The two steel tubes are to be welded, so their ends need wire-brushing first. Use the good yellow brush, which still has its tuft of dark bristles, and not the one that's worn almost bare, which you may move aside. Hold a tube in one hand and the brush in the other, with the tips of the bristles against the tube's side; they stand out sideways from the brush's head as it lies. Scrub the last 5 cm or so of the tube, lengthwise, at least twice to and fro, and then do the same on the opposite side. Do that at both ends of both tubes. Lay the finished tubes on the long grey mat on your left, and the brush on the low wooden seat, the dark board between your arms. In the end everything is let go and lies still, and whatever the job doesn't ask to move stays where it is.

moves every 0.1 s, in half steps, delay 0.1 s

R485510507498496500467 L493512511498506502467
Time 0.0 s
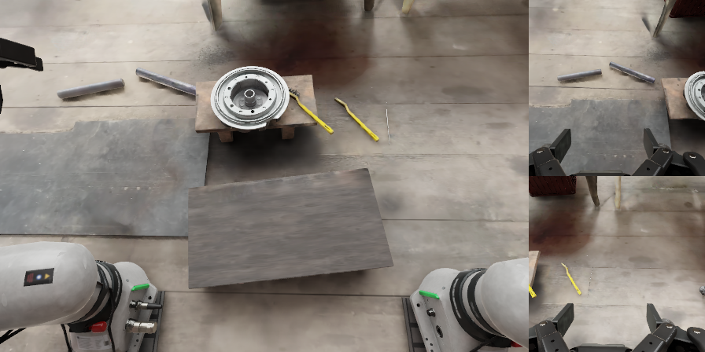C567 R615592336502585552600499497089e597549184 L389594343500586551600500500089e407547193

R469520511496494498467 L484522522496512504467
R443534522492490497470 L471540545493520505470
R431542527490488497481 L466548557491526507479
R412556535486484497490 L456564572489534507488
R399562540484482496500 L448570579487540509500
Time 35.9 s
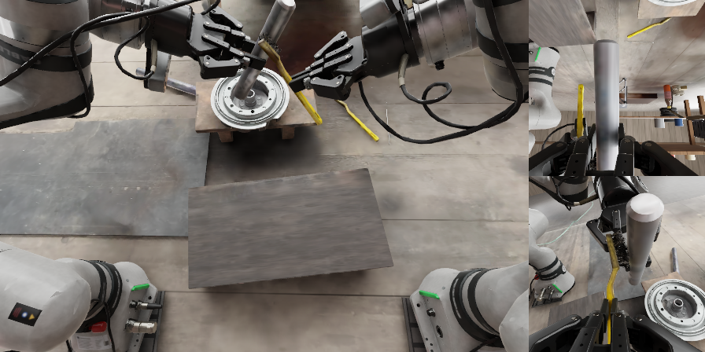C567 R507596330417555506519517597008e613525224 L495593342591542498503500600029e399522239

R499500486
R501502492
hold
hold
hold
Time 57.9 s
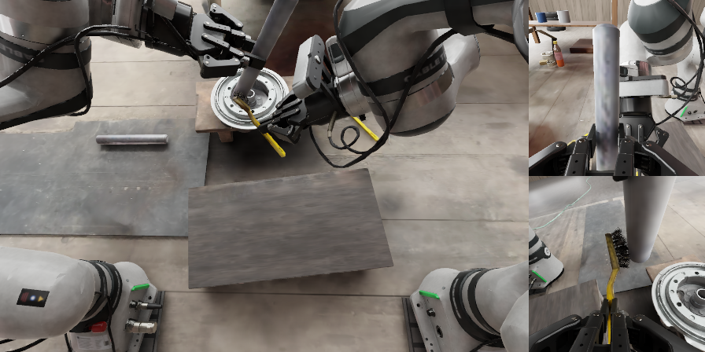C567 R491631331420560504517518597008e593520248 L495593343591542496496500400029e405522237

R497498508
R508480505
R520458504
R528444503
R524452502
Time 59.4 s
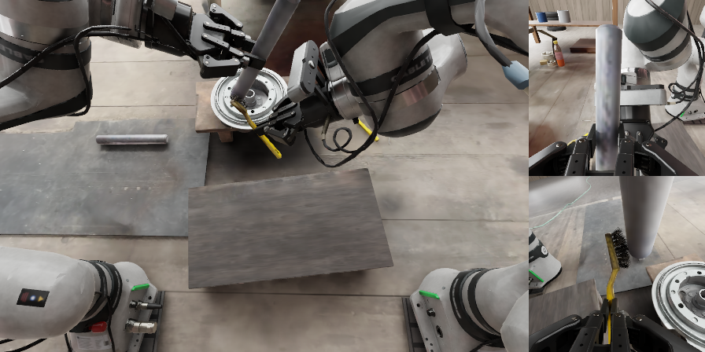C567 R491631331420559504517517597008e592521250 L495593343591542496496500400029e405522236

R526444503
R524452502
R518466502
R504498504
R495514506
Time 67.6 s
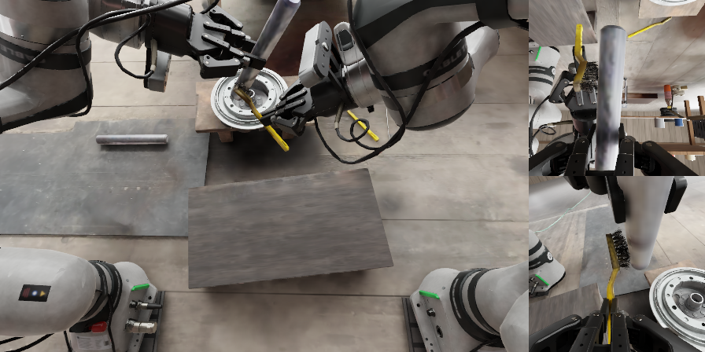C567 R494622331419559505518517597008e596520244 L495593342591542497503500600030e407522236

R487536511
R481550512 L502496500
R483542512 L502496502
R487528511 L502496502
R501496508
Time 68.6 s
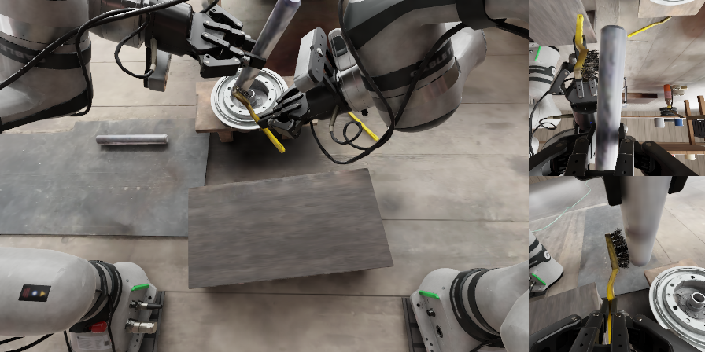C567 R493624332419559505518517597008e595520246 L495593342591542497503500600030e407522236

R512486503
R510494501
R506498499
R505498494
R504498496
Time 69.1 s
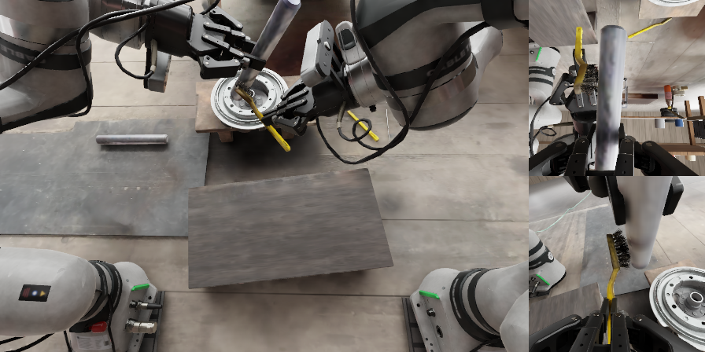C567 R495622331419559505518517597008e597520243 L495593342591542497503500600030e407522236

R502498498
hold
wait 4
R513492487
R525486476
R542464466500498498493
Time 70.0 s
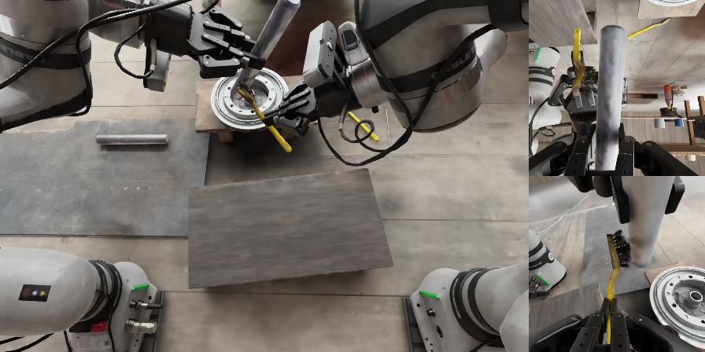C567 R496621330419558505519517597008e599521240 L495593342591542497503500600030e407522236

R548448467498496498493
R549426477
R548418485496496500493
R536422502
R523434510498496498493
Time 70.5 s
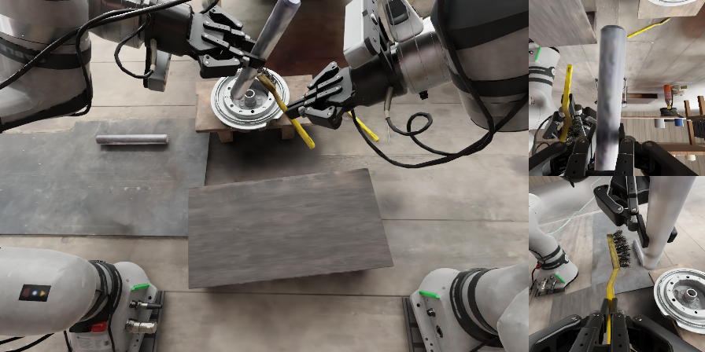C567 R507604324419559503517518597008e609525223 L495593342591542497503500600030e407522236

R508456517
R502466518
R502480516
R503486512
R501494510
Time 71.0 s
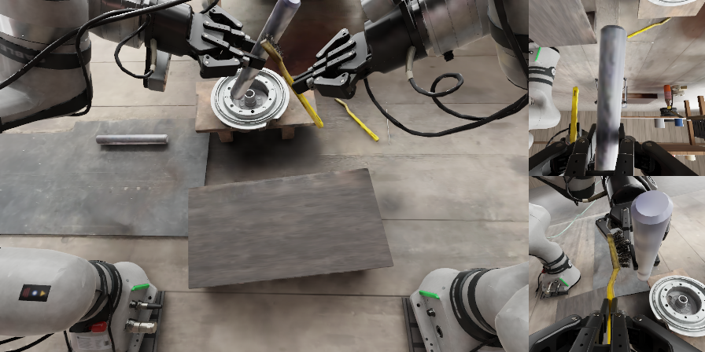C567 R508593328420559502516518597008e610525221 L495593342591542497503500600030e407522236

R501496510
R505490509
R512480505
R522460502
R528452501
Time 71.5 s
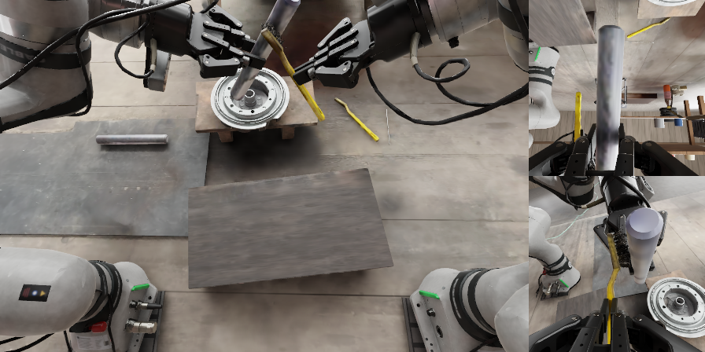C567 R509590330420559502515518597008e609525221 L495593343591542498503500600029e407522236

R524458500
R518472502
R504502502
R496518504
R485540505
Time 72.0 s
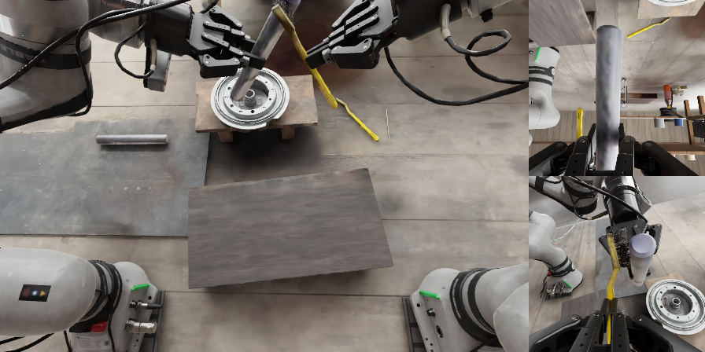C567 R513583330420559502515518597008e610526219 L495593342591542498503500600029e407522236

R477550506
R479544504
R486532503
R500502502
R508484501
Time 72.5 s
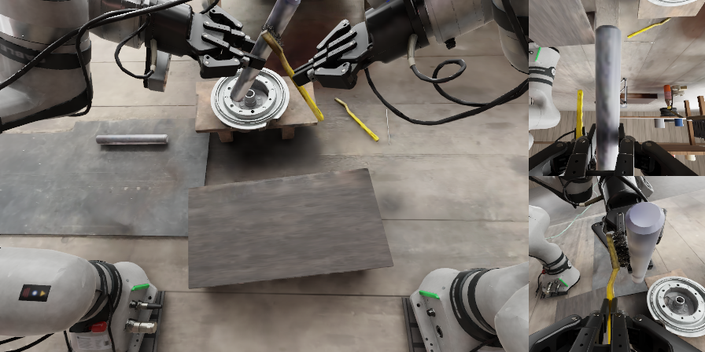C567 R509592330420560502515518597008e609525222 L495593342591542497503500600029e407522236

R520460502
R528450501
R524458500
R518472500
R504502500
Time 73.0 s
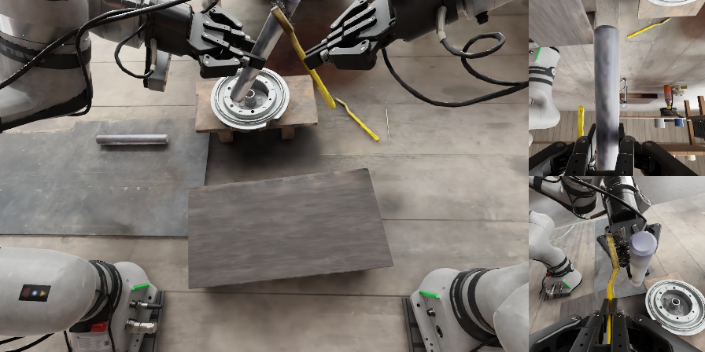C567 R513582330419559502516518597008e610526219 L495593342591542497503500600029e407522236

R496518500
R484540500
R476550503
R479544504
R485532505
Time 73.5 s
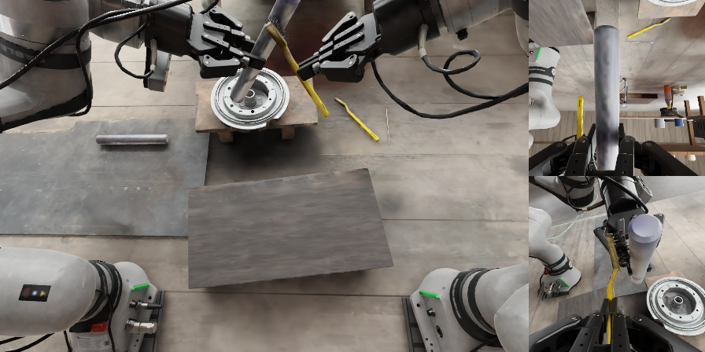C567 R510590330420560501515518597008e609525221 L495593342591542497503500600029e407522236

R500500502
R508484501
R520460500
R528450501
R524458500
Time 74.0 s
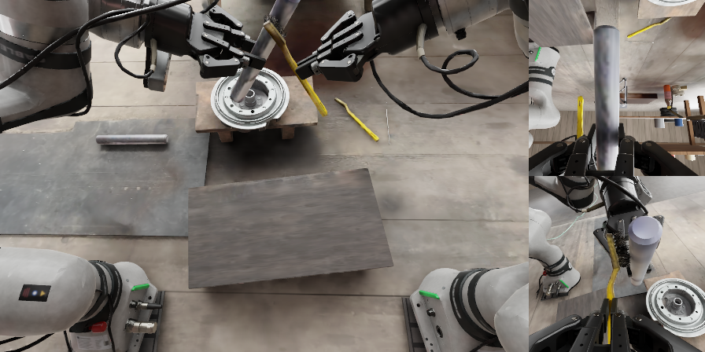C567 R510587330419559502516518597008e610525221 L495593342591542497503500600029e407522236

R518472500
R504502500
R496518500
R484542500
R476550503
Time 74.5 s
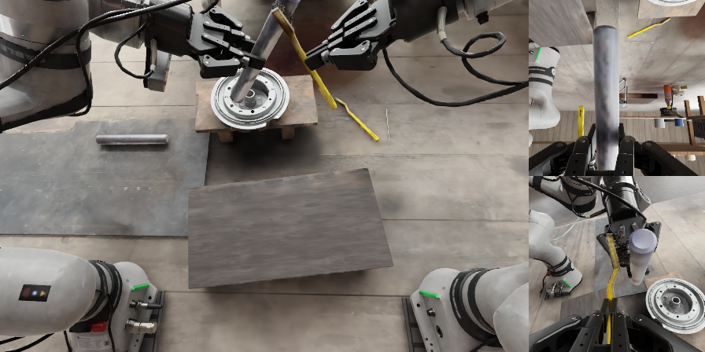C567 R512586330420560502515518597008e610526220 L495593342591542497503500600029e407522236

R479544504
R486530503
R495514493
R499508486
R502502484
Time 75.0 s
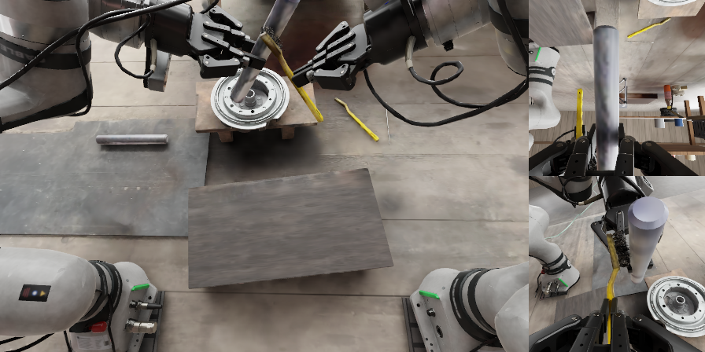C567 R508593330420560501515518597008e609525223 L495593342591542497503500600029e407522236

R501500486
R501502492
hold
hold
hold
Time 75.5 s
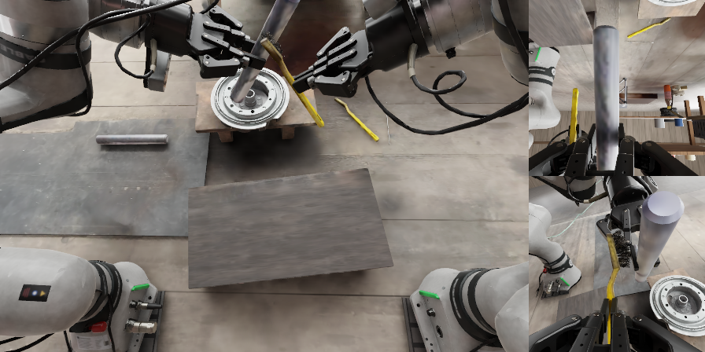C567 R508593327420560502515518597008e610525221 L495593342591542497503500600029e407522236

R499510494498498496493 L482510498502500504490
R497520490499498492493 L464518498501500508490
R494536483499496486493 L434532499500500516490
R492544481502496482493 L420540498500500520490
R491558473502496476493 L398550497499500526490
R489564469503496472493 L384558496499500528490
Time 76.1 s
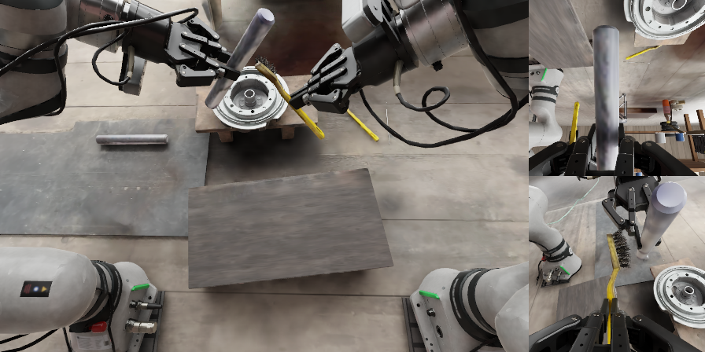C567 R507601323426568499514516598008e608525221 L481601342584554498503499600029e407523233

R489568467503496470493 L374562495499500530490
R489566471501494472493 L376562495501500530490
R491566473501494472493 L378562495501502530490
R493568473503496472493 L378560497501500530490
R493566473503496472493 L376562497501500530490
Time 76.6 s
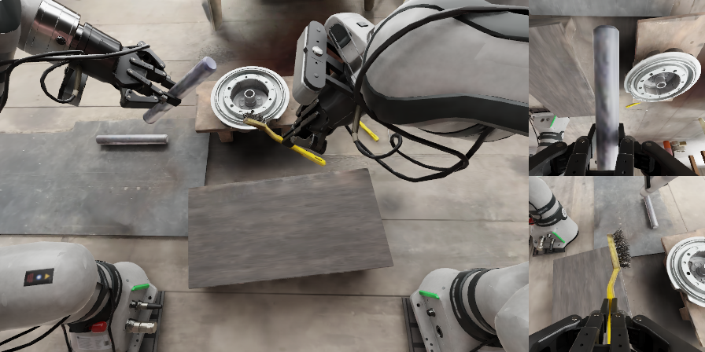C567 R504620314448585498513511599008e602524223 L446619341564577498503500600029e409524231

R493568471503494472493 L378564497501500530490
R495568475503494470493 L380566498501500530490
R492568477503496470493 L379568500501500530490
R495568475503496472493 L385578500499502530490
R496568479503496472493 L390586499499502530490
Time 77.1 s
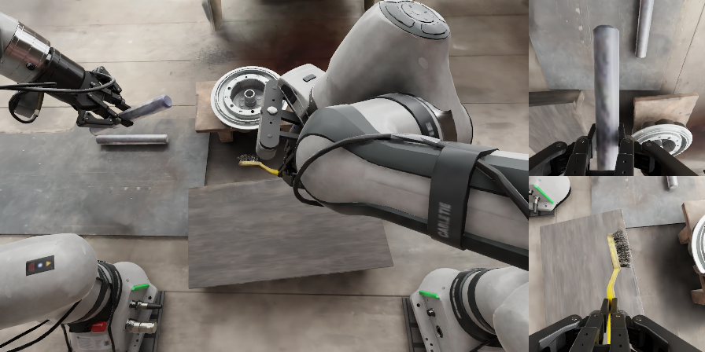C567 R502636306469595498510506599008e595523228 L417634341543590499503499600029e411523235

R498570480501494472493 L403600502501500530490
R494568479501494472493 L411606501503500530490
R496568481503496472493 L430618499501500530490
R498570484505496472493 L440626500501500530490
R498562484502496476493 L466618502501500528490
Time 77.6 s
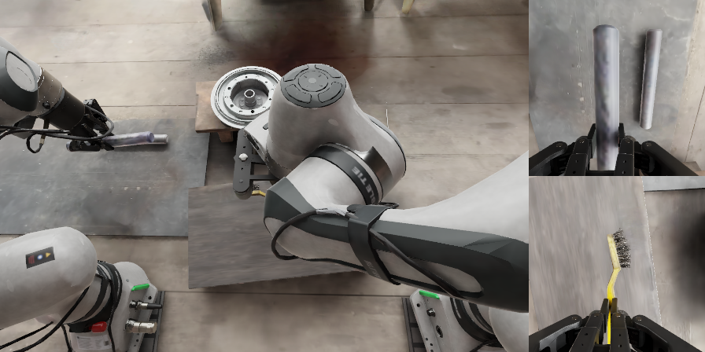C567 R502654299493600498506502600008e585522241 L395661340517599500503500600029e408521252

R497554490502496478493 L480606502501500524490
R498542496502496484493 L492580503500500516490
R499534494501498490493 L494568503501500512490
R500524496 L496548504499500506490
R500518496 L498538504
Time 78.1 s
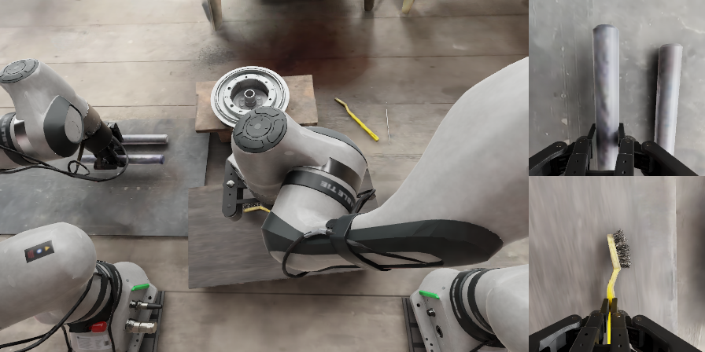C567 R502666296507600499503501600008e579523257 L391684340500600500504500600029e399523275

R500514498 L496524502
R500512498 L498518500
R500506500 L502512500
R500504500 L502508502
R502502502500500498523 L500506502500498500517
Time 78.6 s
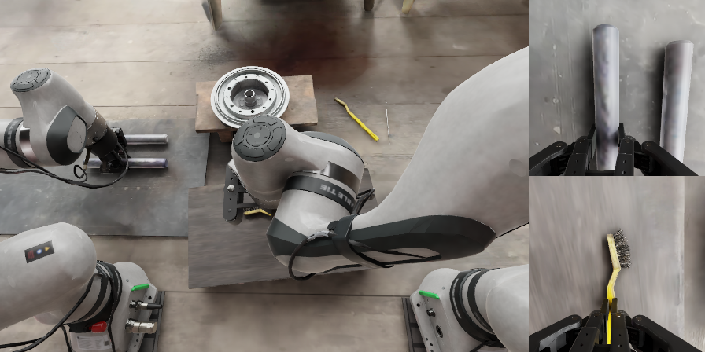C567 R502668295507600499503500600008e578524260 L391689340500600500504500600029e395526282

R502504502500500498523 L500504502500498500517
R500504502500500500521 L500504500500500500517
R500502502500500500511 L502502500500500500511
hold
hold
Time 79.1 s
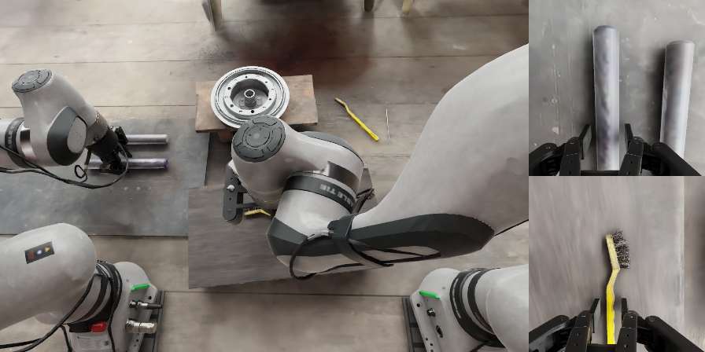C567 R501669295508600499503500600030e578524261 L391689340500600500503500600046e395526282

hold
hold
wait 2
R500484500500500500531 L500484500500500500514
R500466500500500500531 L500468500500500500514
R500438498500500500527 L498438498500502500511
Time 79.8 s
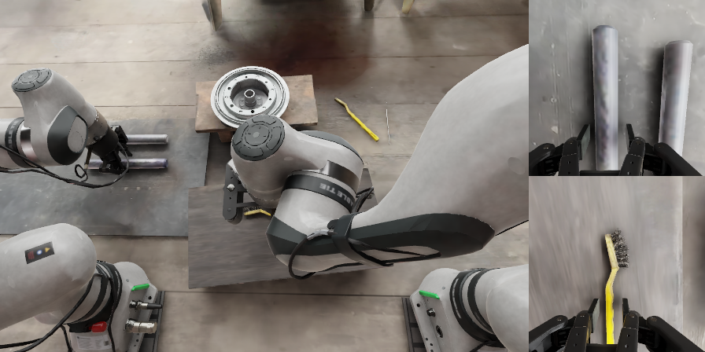C567 R502667296508600500503500600038e579524259 L391688341500600500503500600053e396525280

R501422494500498500518 L499420494
R501412494500498500508 L501410494
R502412496 L503410494
R502426498 L503426494
R502440498 L500438496
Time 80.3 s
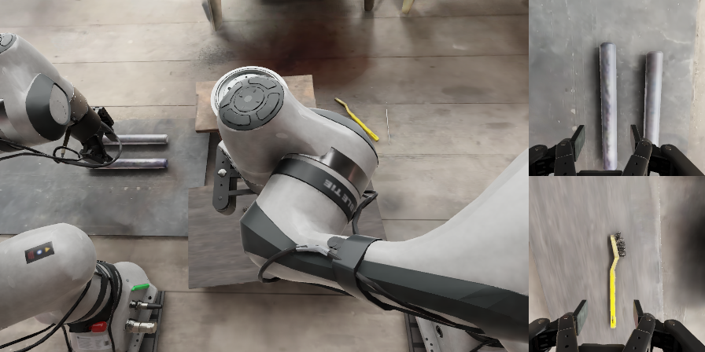C567 R501645296508600501503499600060e584522238 L391665341499600501504499600060e408521258

R502462498 L500460496
R502472498 L502472498
R502488498 L502488496
R500496498 L502496496
hold
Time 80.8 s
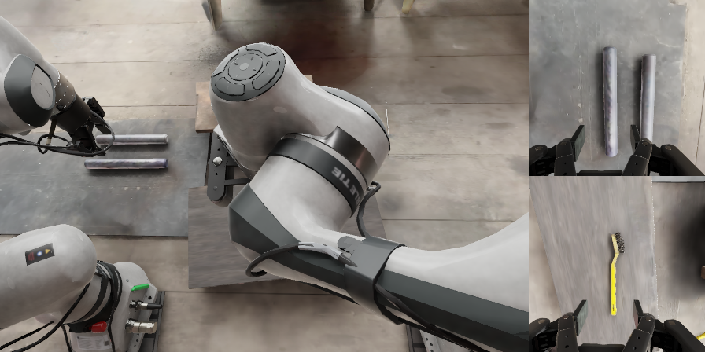C567 R502638296508600500503499600060e586522233 L390659341500600500504500600060e411521250

hold
hold
hold
hold
hold
hold
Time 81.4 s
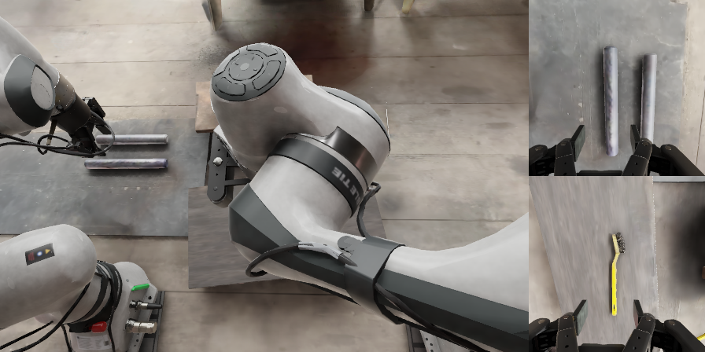C567 R502639296508600500503500600060e586522233 L391659340500600500504500600060e411521249

hold
hold
hold
hold
hold
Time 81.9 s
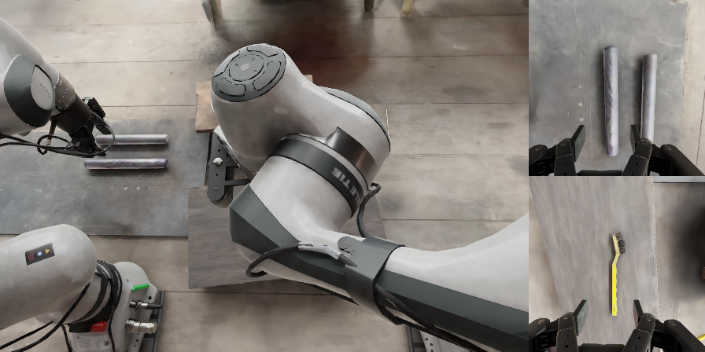C567 R501639295508600500503500600060e586522233 L391659340500600500504500600060e412521249

hold
hold
hold
hold
hold
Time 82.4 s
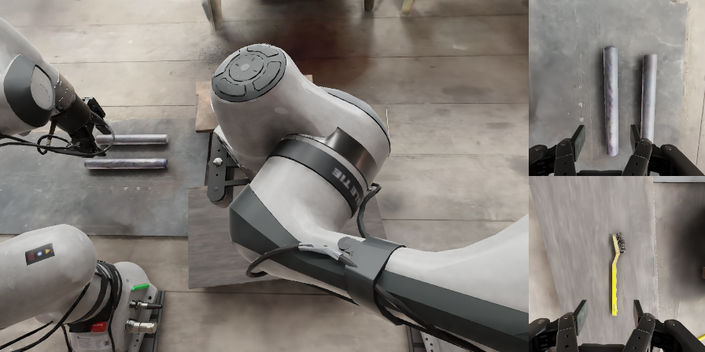C567 R501639295508600500503500600060e586522233 L391659340500600500504500600060e412521249

done
